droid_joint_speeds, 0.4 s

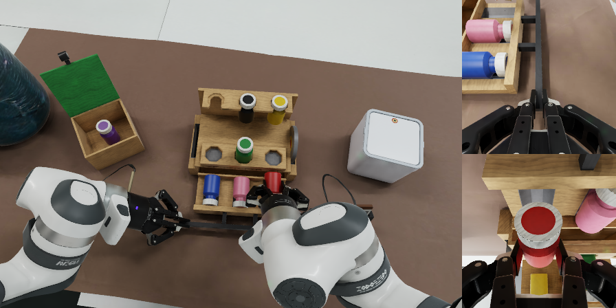R joints 21 -1 21 -142 -91 154 -57, 433 -58 86, 71 5 -70, -6 100 1, 42. L joints -41 -13 15 -163 -85 141 138, 321 149 39, 4 -74 -67, -100 -6 0, 11. Camera 181 24 777, 42 4 -91, 13 -99 1

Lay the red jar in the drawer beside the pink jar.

[0.00, 0.09, -0.01, 0.02, -0.16, -0.03, 0.14, 0.98, 0.00, 0.00, 0.00, 0.00, 0.00, 0.00, 0.00, 1.00]
